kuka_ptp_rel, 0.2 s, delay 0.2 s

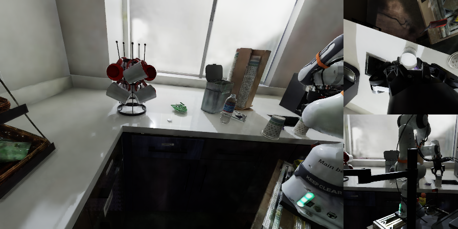R joints -83 -10 5 -144 -13 140 -41, 472 70 117, 14 -14 -98, -87 45 -19, 60. Camera -655 160 392, 68 60 -42, 70 -71 11

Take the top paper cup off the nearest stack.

PTP_REL {A1 -0.04, A2 0.10, A3 0.13, A4 0.05, A5 -0.26, A6 -0.02, A7 0.48}
GRIP(88.8)
